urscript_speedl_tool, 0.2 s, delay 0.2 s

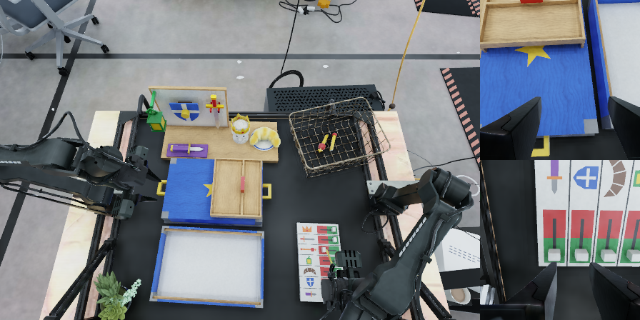R 280 819 -18, -1 100 0, 4 0 100, 24. L -236 700 232, 65 76 -5, -8 0 -100, 50. Camera 910, 0 91 42, 100 0 0

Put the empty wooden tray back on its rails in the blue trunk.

speedl(in_tool([0.003, 0.016, -0.017, -0.01, 0.09, 0.01]), a=5) # right
rq_move(173) # right
speedl(in_tool([0.039, -0.017, 0.046, 0.02, -0.10, 0.02]), a=5) # left
rq_move(72) # left
